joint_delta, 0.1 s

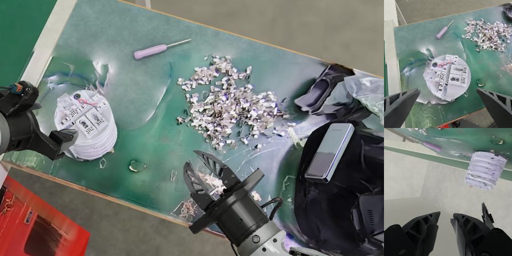R joints -39 -42 -13 -107 -146 21 34, 423 25 149, 71 71 -1, -68 68 -26, 21. L joints 18 -7 -9 -113 -84 44 1, 456 266 174, 52 -30 -80, -50 -87 0, 77. Camera 101 -13 1062, 38 5 -92, 13 -99 0

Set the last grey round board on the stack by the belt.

R500500500500500500500501 L497503497498498502497501
